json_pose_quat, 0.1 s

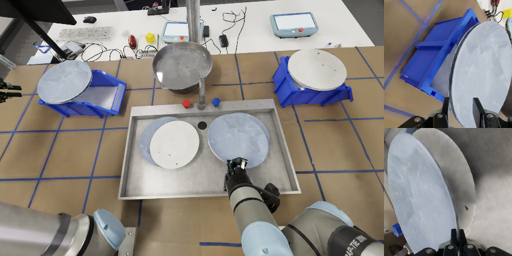R 333 -118 127, 66 0 -76, -70 38 -61, 5. L 626 713 229, 43 -54 -72, 44 -57 69, 31. Camera 227 -10 687, 41 4 -91, -2 -100 -6
{"right": {"position": [0.333, -0.118, 0.127], "rotation": [0.291, -0.524, 0.777, -0.194], "gripper": 0.005}, "left": {"position": [0.626, 0.713, 0.229], "rotation": [0.352, 0.878, 0.300, 0.124], "gripper": 0.031}}

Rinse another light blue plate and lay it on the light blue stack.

{"right": {"position": [0.333, -0.118, 0.132], "rotation": [0.293, -0.523, 0.776, -0.194], "gripper": 0.000}}
